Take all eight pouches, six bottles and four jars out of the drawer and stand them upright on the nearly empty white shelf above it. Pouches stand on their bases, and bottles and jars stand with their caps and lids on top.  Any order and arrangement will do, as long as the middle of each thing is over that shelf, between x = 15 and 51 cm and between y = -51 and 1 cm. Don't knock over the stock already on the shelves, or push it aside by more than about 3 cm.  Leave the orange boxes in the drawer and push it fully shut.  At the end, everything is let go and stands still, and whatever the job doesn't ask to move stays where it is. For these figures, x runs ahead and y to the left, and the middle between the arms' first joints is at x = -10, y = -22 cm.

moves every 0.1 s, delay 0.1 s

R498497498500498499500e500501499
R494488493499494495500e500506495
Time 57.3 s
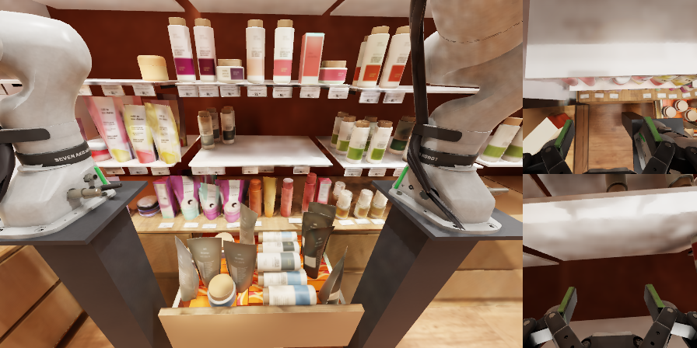C528 R668478422498554584400497500091e561446314 L326476390500587549600498503091e404465281

R488476483497487489500e499512491
R481463469495480482500e499520485
R477454452494476478500e499529478
R475454434492474475500e499538473
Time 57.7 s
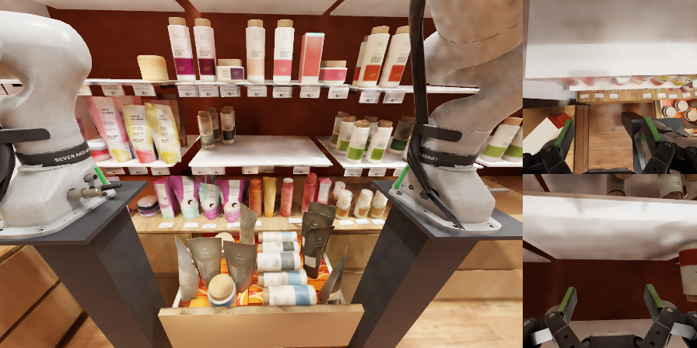C528 R665473416492559580402509484091e561449312 L326476390500587549600498503091e404465281

R476460419490475475500e500544470
R479470408489478476500e502547469
R482481404489481479500e503546471
R486490408489485483500e505542473
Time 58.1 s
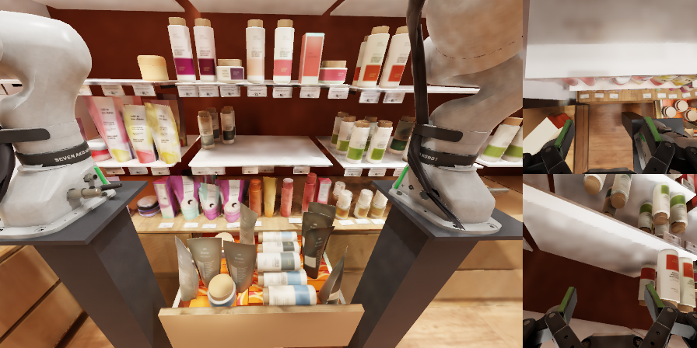C528 R659464390490571569412526460091e561457307 L326476390500587549600498503091e404465281

R489496421491489488500e506536477
R492499444494492492500e507527482
R494499468496495495500e506519486
R496500485498496496500
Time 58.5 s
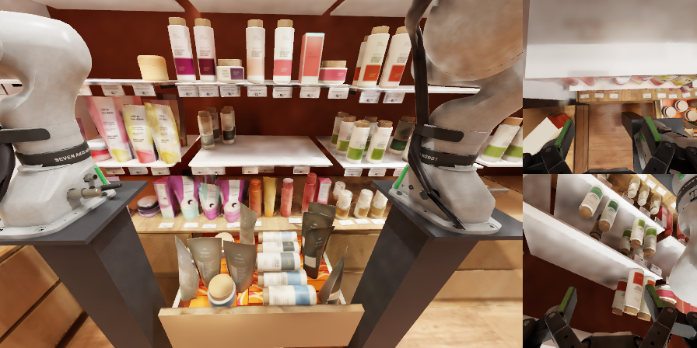C528 R657463371491577563418530451091e561464302 L326476390500587549600498503091e404465281

R497500493498497497500
R497500495499497497500
R497500495499498497500
R497500495499498497500
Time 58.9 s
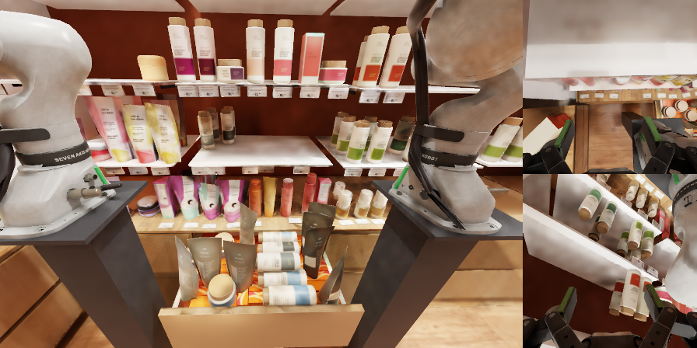C528 R657463370491577563419530450091e562465301 L326476390500587549600498503091e404465281

R497499496
R497499497
R497499498
hold
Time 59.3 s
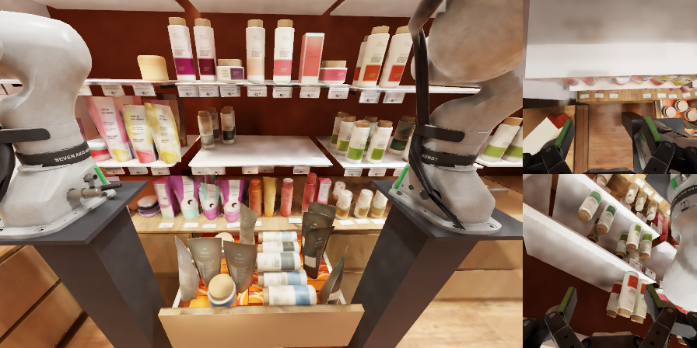C528 R656463369491578562421532448091e562467300 L326476390500587549600498503091e404465281

hold
hold
hold
R501501501
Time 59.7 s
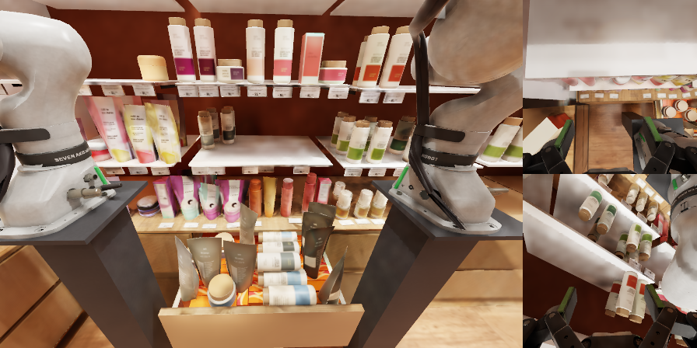C528 R656463369492578562421533448091e562468300 L326476390500587549600498503091e404465281

R501501501
R501501501
R501501501
R501501501
R501501501
R501501501
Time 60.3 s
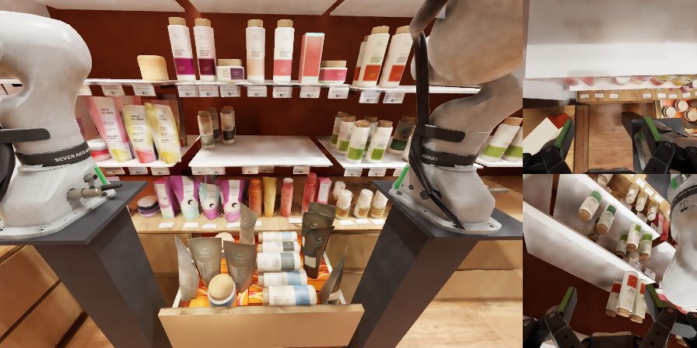C528 R656463369492578562420532449091e563468300 L326476390500587549600498503091e404465281

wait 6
R500498503499498499500e502496499
R495495509497492495500e508496495
R487489518495482488500e516495488
R476483528492470480500e526495481
R463477535490459472500e537497474
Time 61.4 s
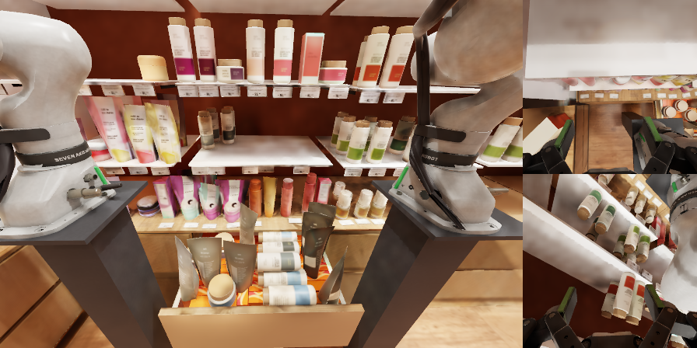C528 R654462373491581557430536439091e566467297 L326476390500587549600498503091e404465281

R448472537489449467500e546499470
R433469535490440463500e554502467
R419469529491434460500e561507466
R409473520492429457500e566512468
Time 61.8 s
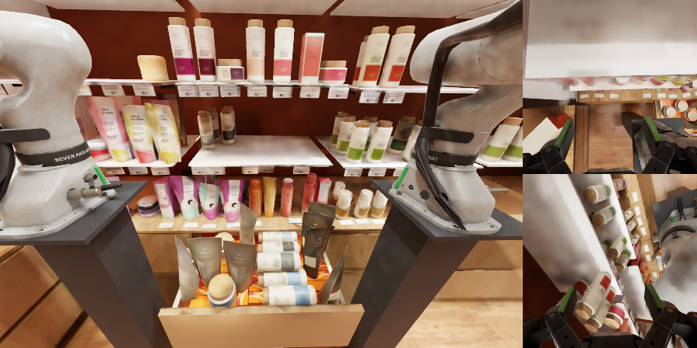C528 R639455385496592540486539409091e580466289 L326476390500587549600498503091e404465281

R402480507493427456500e569517470
R400488492494426456500e571522474
R404496478495428457500e570524479
R412503467496432459500e568525484
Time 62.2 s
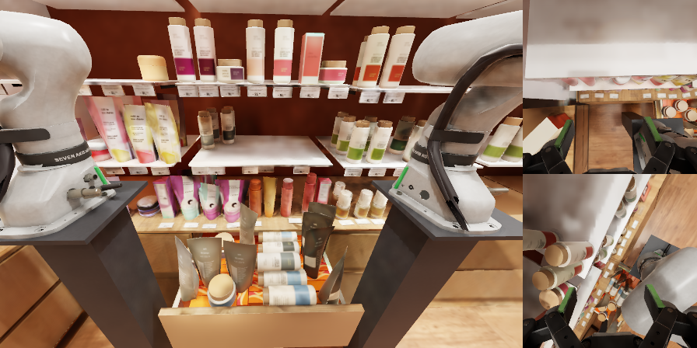C528 R610450388514593533564517425091e600468282 L326476390500587549600498503091e404465281

R423508460497437462500e564525490
R436512457497444466500e556524494
R450514458497453470500e547521497
R464513464497463476500e534518499
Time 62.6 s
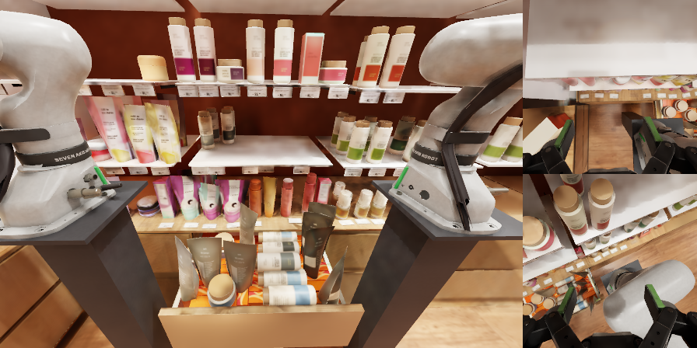C528 R589453377528586543595482473091e619473279 L326476390500587549600498503091e404465281

R476511474498474484500e520514500
R487507485497484492500e507511499
R493505492497491497500
R496504496497495499500
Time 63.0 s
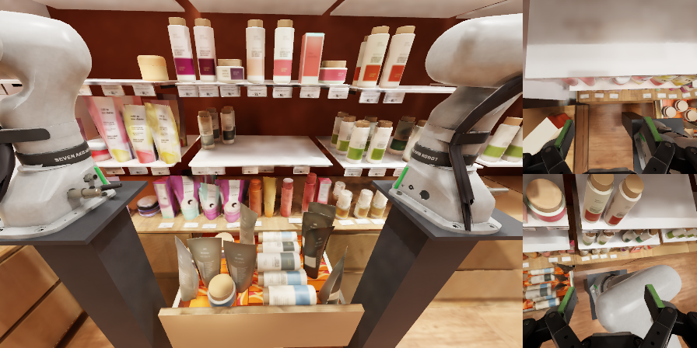C528 R584454372531582549595469492091e627475279 L326476390500587549600498503091e404465281

R497504496497496500500
R497504496498497501500
R497504496498497501500
R498503497
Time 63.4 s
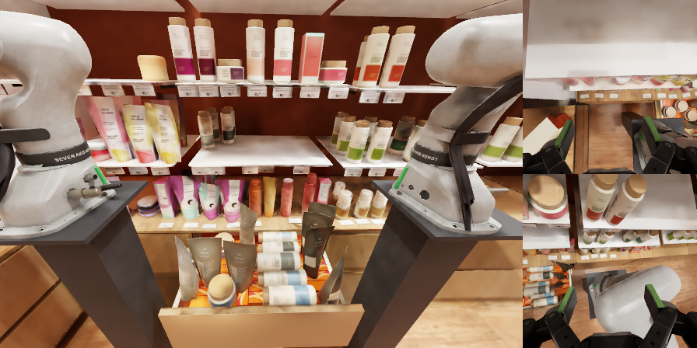C528 R583455371530582548595468495091e627475279 L326476390500587549600498503091e404465281

R499501498
hold
hold
hold
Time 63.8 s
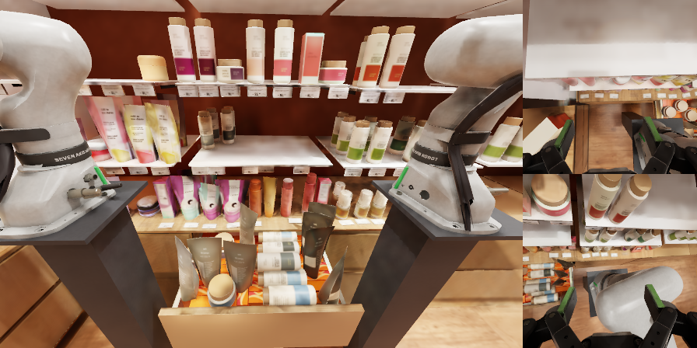C528 R583455371530583548595468496091e625477278 L326476390501587549600498503091e404465281

hold
R499500502499498500500e506496501
R496500508497492499500e514488504
R491500517495484498500e526477508
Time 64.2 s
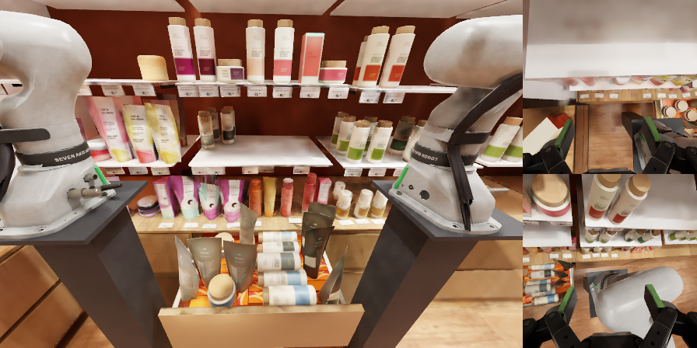C528 R583455371529583548595468497091e625477278 L326476390501587549600498503091e404465281

R483502527493473497500e541464515
R472506538490463495500e558447525
R458513543487454494500e573430538
R444523544484447492500e581415553
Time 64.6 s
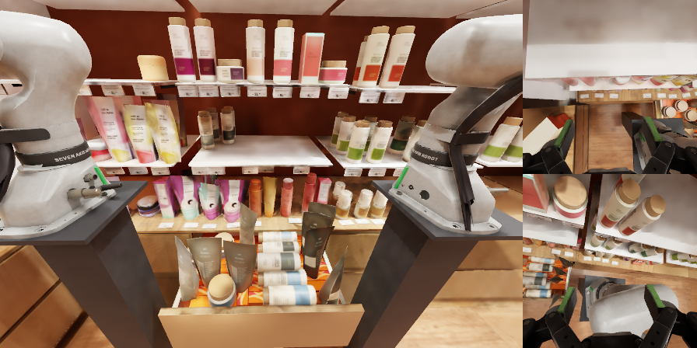C528 R579454378518583553590465526091e634472282 L326476390501587549600498503091e404465281

R429534539483441489500e581404570
R416547529483436487500e575399586
R407560514485433485500e562399600
R403572496487430484500e545401610
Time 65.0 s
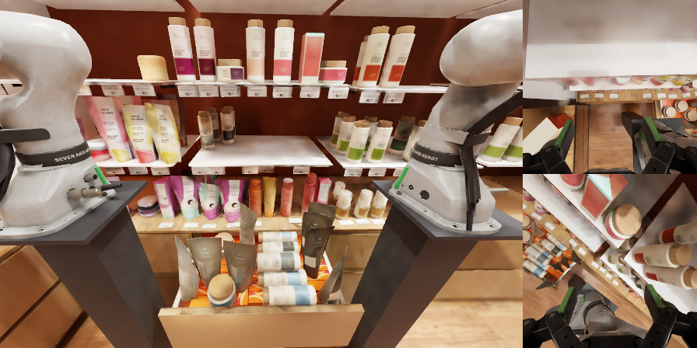C528 R560463389493589545554466577091e652453297 L326476390501587549600498503091e404465281

R404583477490429483500e526407615
R411592459493430483500e505413616
R437571463496450487500e494436588
R446575452498451487500e479442583
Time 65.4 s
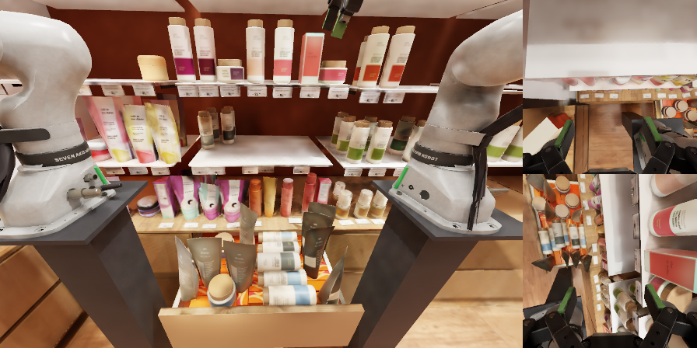C528 R536485382479594526490471595091e661432322 L326476390501587549600498503091e404465281

R454578443500449488500e466448577
R459587430501443488500e455450576
R469594421501443488500e445452572
R482593420501447489500e437457562
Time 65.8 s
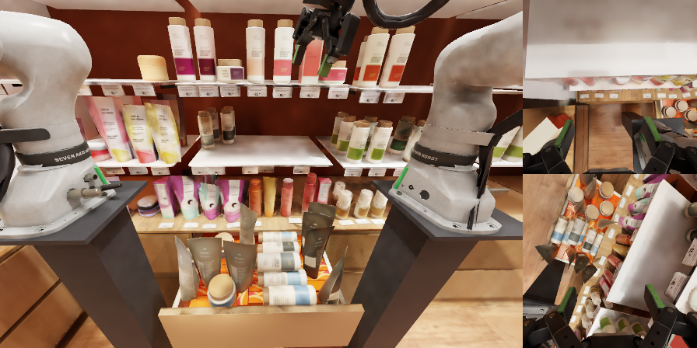C528 R524504367476596514442474578091e656420342 L326476390501587549600498503091e404465281

R492585426502452490500e435464549
R501573436502459491500e438471535
R505559448503468493500e446478524
R505543462503477494500e457485515
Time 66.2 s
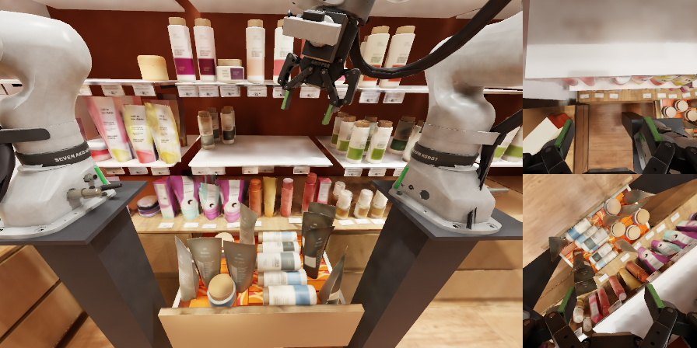C528 R523524349478598504415479548091e645412354 L326476390501587549600498503091e404465281

R503529475503485496500e468490509
R502520483503490497500
R501515487503493498500
R501514487503495498500
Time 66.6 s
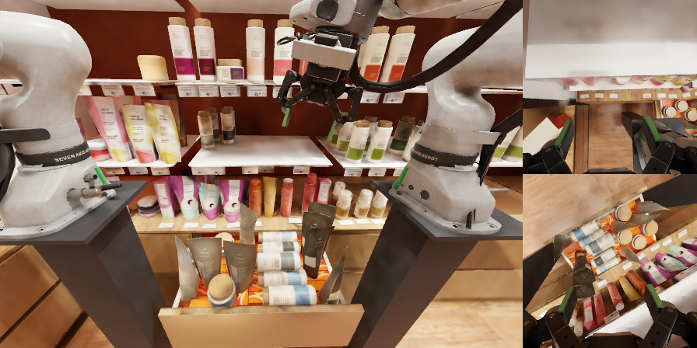C528 R523528346480598502410480540091e640410356 L326476390501587549600498503091e404465281

R502514487502495498500
R502514487502495498500
R502514488502496498500
R502512492501498498500
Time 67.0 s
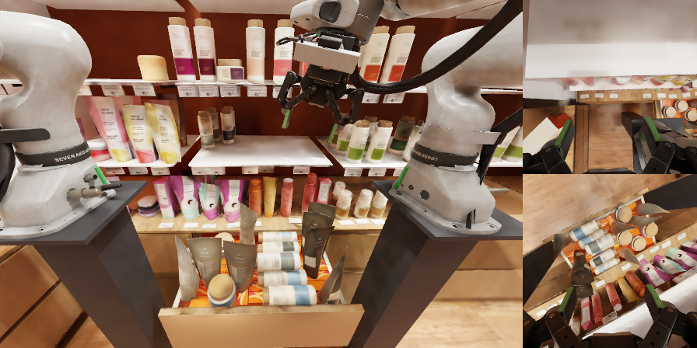C528 R524530344480598503409480535091e639410357 L326476390501587549600498503091e404465281

R501508496
R500503499
hold
R498496500
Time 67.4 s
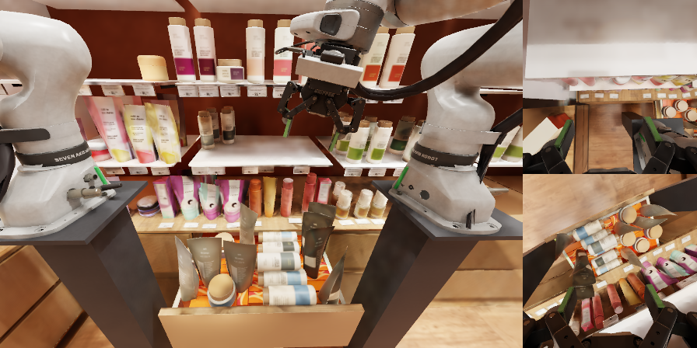C528 R524533343482598503408482535091e636409357 L326476390501587549600498503091e404465281

R498495500
R499496500
R500497500
R501498501
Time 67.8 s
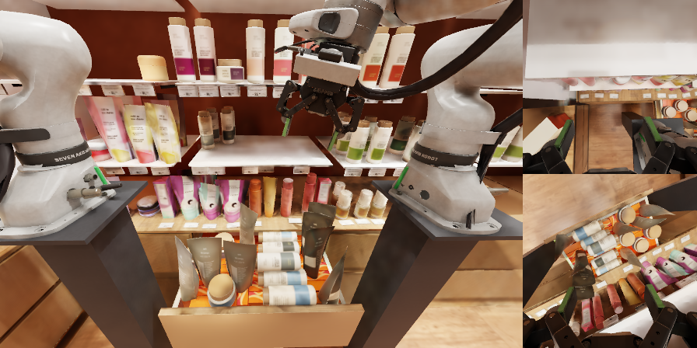C528 R523532343481598503408481535091e635409357 L326476390501587549600498503091e404465281

R501498501
R501498501
R502498501
R502499501
R502499501
R502499501
R502499501
R502499501
R501498501
R501498501
hold
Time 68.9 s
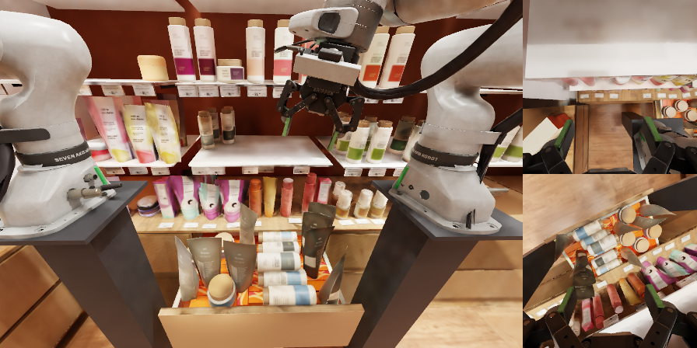C528 R524532343482598503408482535091e636409357 L326476390501587549600498503091e404465281

hold
hold
hold
hold
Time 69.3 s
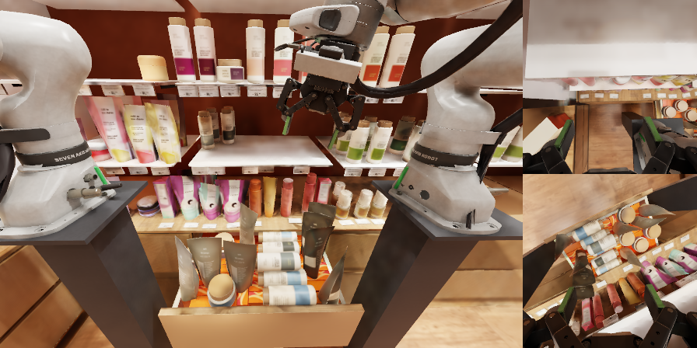C528 R524531343481598503408481536091e636409357 L326476390501587549600498503091e404465281

hold
hold
R503510489507501496486
R505519477514502493486
R504519476514502493486
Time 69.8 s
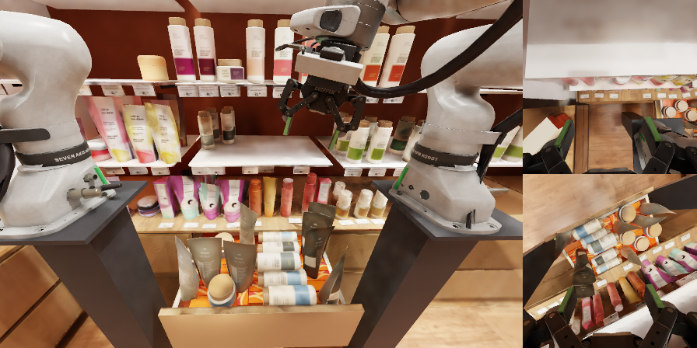C528 R525532342483598509408481535078e635409356 L326476390501587549600498503091e404465281

R501526468516502491500
R498532466517502489500
R496530470513502489500
R496536464513502488500
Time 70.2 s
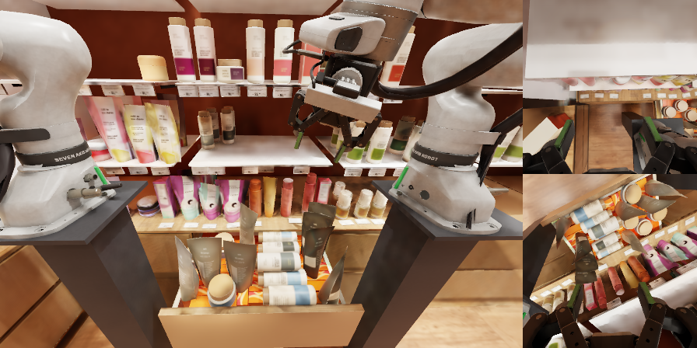C528 R528536336489595529408479533077e628408350 L326476390501587549600498503091e404465281

R497541461514503487500
R497538465511503488500
R499543459511503487500
R501547458512503486500
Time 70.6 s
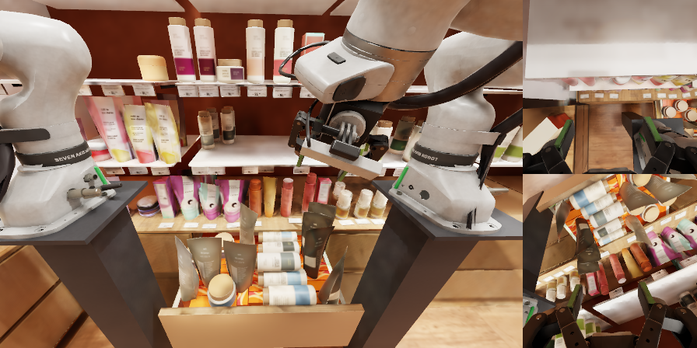C528 R529543330497589545407480532077e609408347 L326476390501587549600498503091e404465281

R502544462511503487500
R505550459511503487500
R507555458512503486500
R508552461512503487500
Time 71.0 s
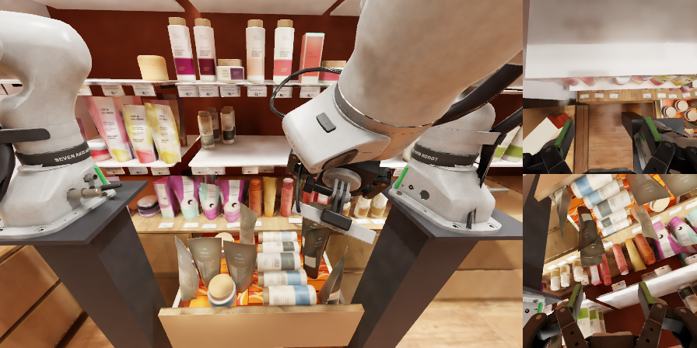C528 R529550324505580559407482532077e587414345 L326476390501587549600498503091e404465281

R510557462512503487500
R511561465513504487500
R512562468513504487500
R513566470514503487500
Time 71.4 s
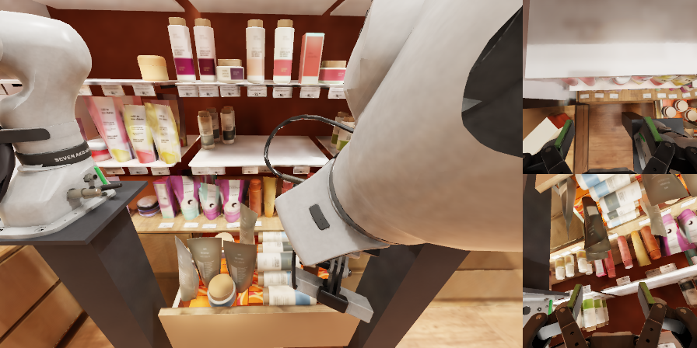C528 R531561317513570570406485532077e567426338 L326476390501587549600498503091e404465281

R514568473514503487500
R515570475514503487500
R514559479510503490500
R514560482509503490500
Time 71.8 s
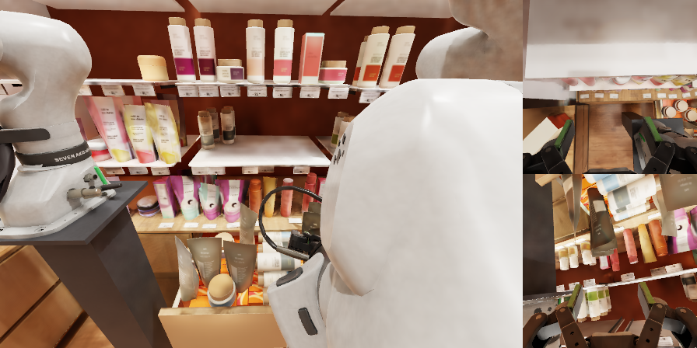C528 R533574312520558579406488532077e555443328 L326476390501587549600498503091e404465281

R515560485509503491500
R516563487510503490500
R517557488508502491500
R520561490509502491500
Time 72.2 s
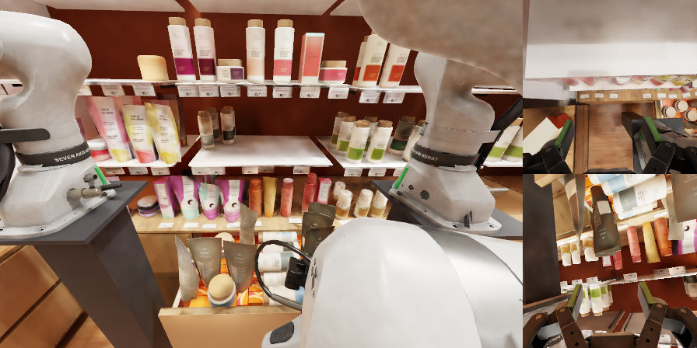C528 R533585310524549584406490532077e550459320 L326476390501587549600498503091e404465281

R523563493509503491500
R524566495510503490500
R523557496508503491500
R527558501510504490500
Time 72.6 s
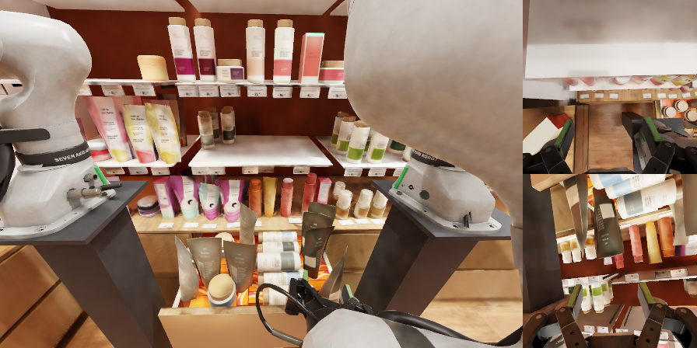C528 R535597310525539589406490531077e550474313 L326476390501587549600498503091e404465281

R530556505511505488500
R532554507512505488500
R532550506509505488500
R532546507508505488500
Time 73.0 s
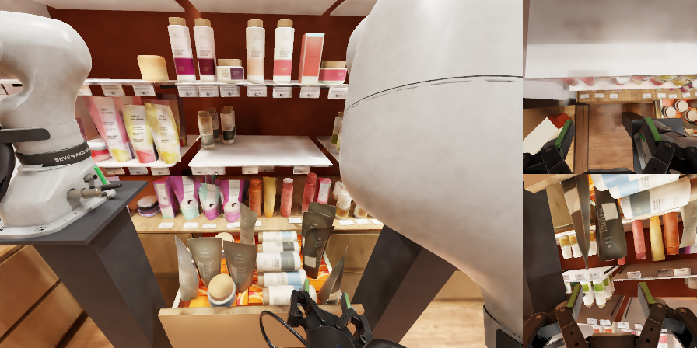C528 R538606313528526592406489531077e551490308 L326476390501587549600498503091e404465281

R532539507507505488500
R530533507506506488500
R529531507505505489500
R528529506504505490500e517540493
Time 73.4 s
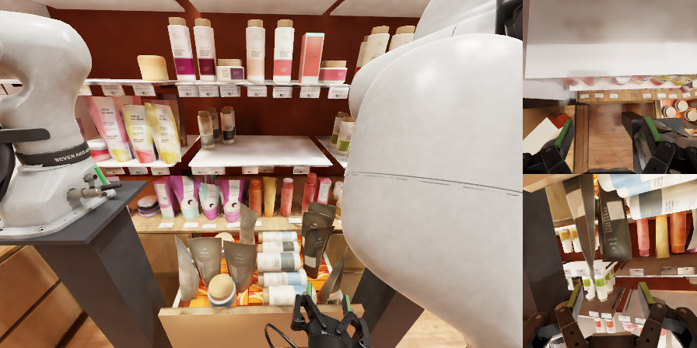C528 R541611316530517594406490532077e554501306 L326476390501587549600498503091e404465281

R528528506503505490500e517537493
R527527506503504490500
R527526506503504491500
R527527506503504491500
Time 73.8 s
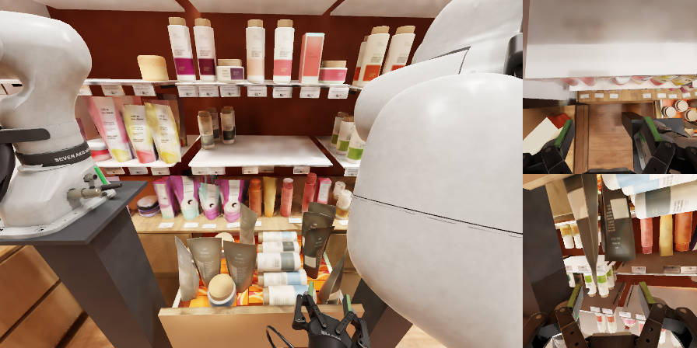C528 R542613317531512594406491532077e557506305 L326476390501587549600498503091e404465281

R526526506501504491500
R524525505500504492500
R523523504499504492500
R522520503499504492500
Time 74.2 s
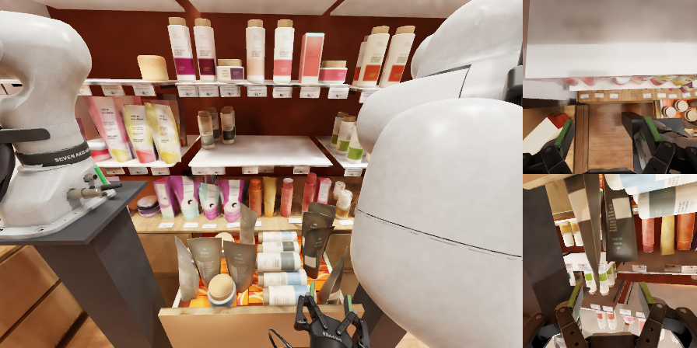C528 R543615318532510594406491533077e558510305 L326476390501587549600498503091e404465281

R522520503499504492500
R522520503499504493500
R519519504499503494500
R514515504500501496500
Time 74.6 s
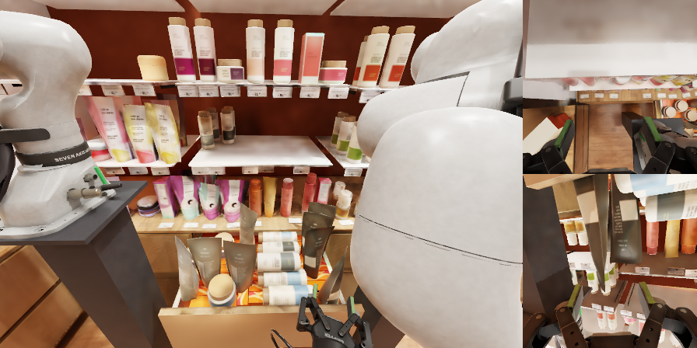C528 R547617318535509593407496535077e559513305 L326476390501587549600498503091e404465281

R507509502
R502504500
R498499498
R497497498
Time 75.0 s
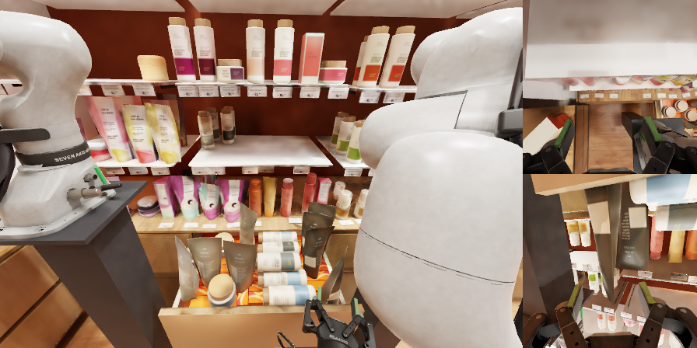C528 R549621319535508593406498535077e561516305 L326476390501587549600498503091e404465281

R498496499
R500496500
R501496501
R501496501
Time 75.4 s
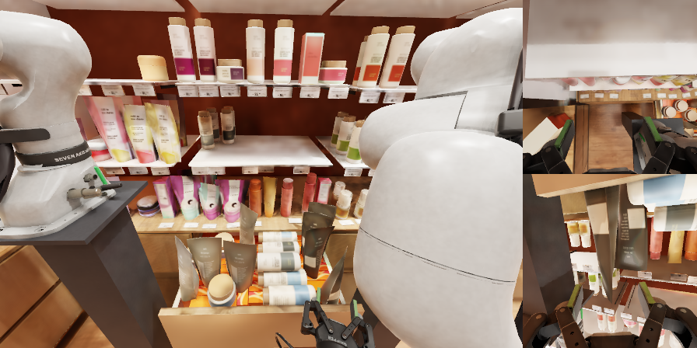C528 R549620318535508593407498536077e561516305 L326476390501587549600498503091e404465281

R501496501
R501496501
R501496501
R501497501
R501497501
R501498501
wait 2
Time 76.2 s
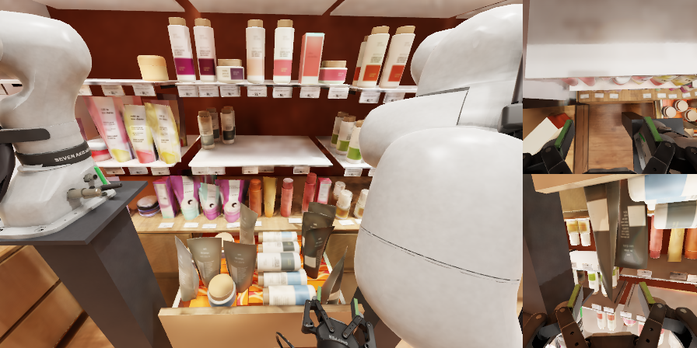C528 R549619318535508593406498535077e560515305 L326476390501587549600498503091e404465281

R500502501
R500503500
R500503500
R500503500
R500503499
R500503499
R504503509
R508502520
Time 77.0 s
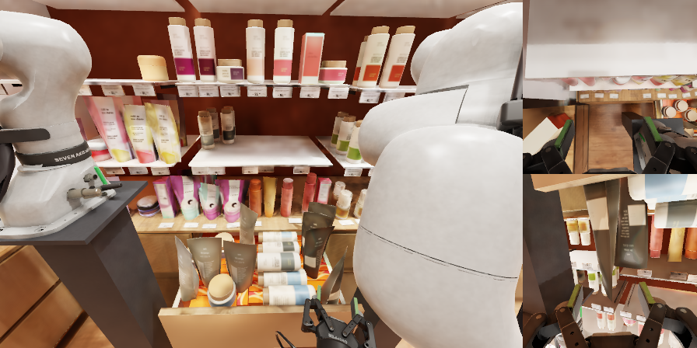C528 R549620319535508593407498535077e559514305 L326476390501587549600498503091e404465281

R507501519
R507497523500501500500
R505495522
R504495522e492477499
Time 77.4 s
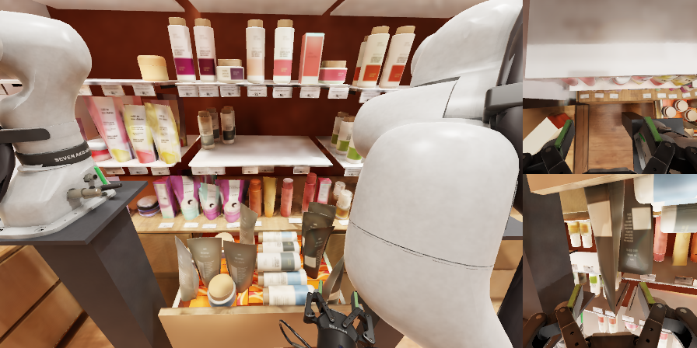C528 R552621325537508592407498537077e557512307 L326476390501587549600498503091e404465281

R503495516e496481496
R503495514
R503494510
R503495509
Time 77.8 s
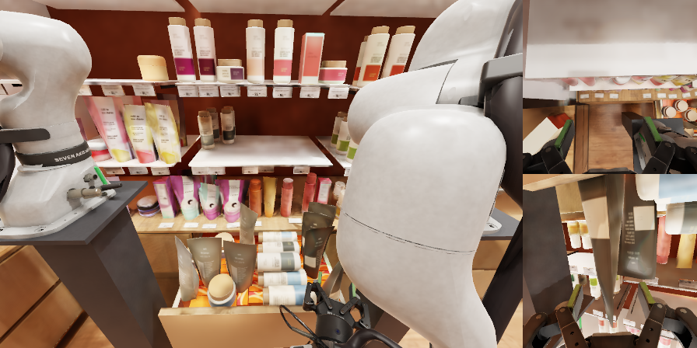C528 R553621330538508592408498538077e555508307 L326476390501587549600498503091e404465281

R503496509
R503497509
R502497509
R502497508
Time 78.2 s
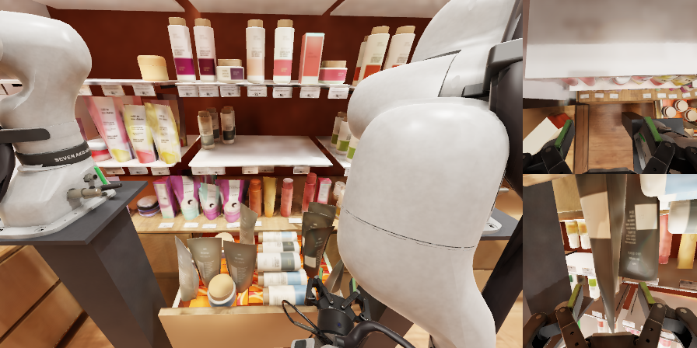C528 R554621332537508593407498537077e555506307 L326476390501587549600498503091e404465281

R500497506
R499497503e502492496
R498498501e502494495
R498498500
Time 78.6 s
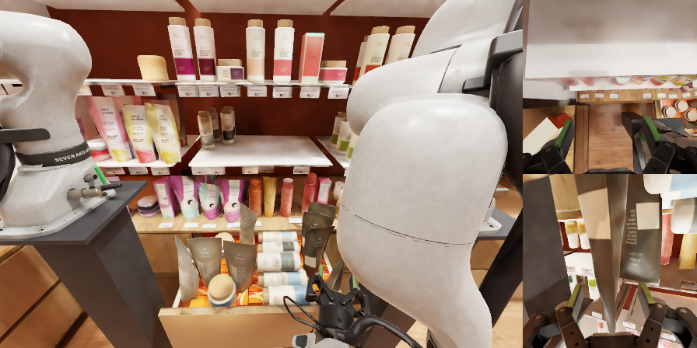C528 R555620334538508592408498538077e554505307 L326476390501587549600498503091e404465281

R498498499
R498498498
R498498498
R499498499
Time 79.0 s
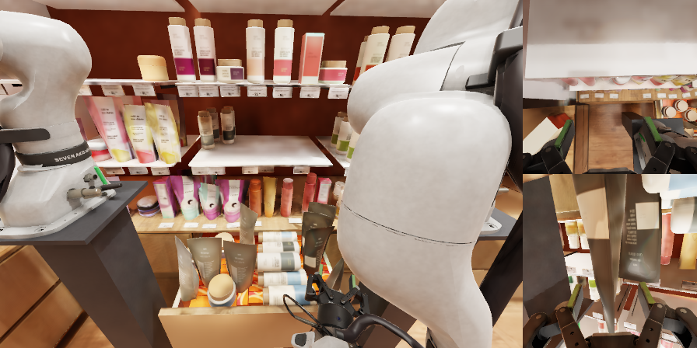C528 R555620334537508593407497537077e554504307 L326476390501587549600498503091e404465281

hold
hold
hold
R499501501499501499460
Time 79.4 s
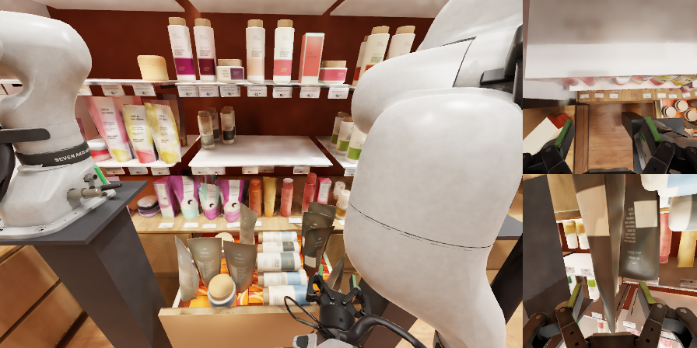C528 R555620334536508593407497536077e555504306 L326476390501587549600498503091e404465281

R499501500499501499460
R500500500500501499460
R500500500500501500460
R500500500500501500460
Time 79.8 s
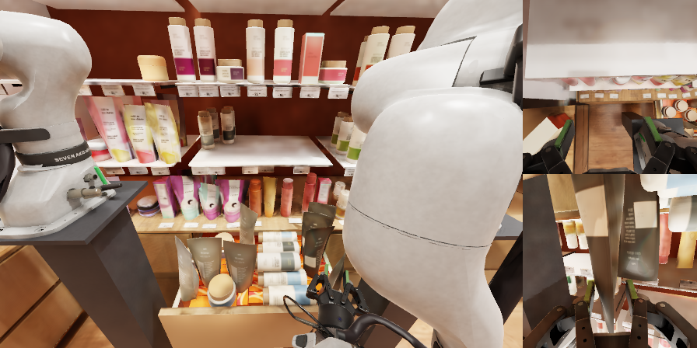C528 R555620334536508593407498536036e555504306 L326476390501587549600498503091e404465281

R500500500500500500464
R499500500500500500475
R499500500500500500477
R500500500500500500477
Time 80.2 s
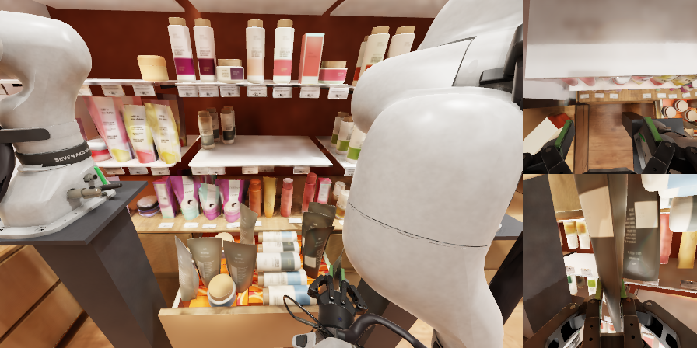C528 R555620334537509593407498537023e555503306 L326476390501587549600498503091e404465281

R500500500500500500478
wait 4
R500492500
R500483500
R500466500
R500451500
R500434501
R501423501
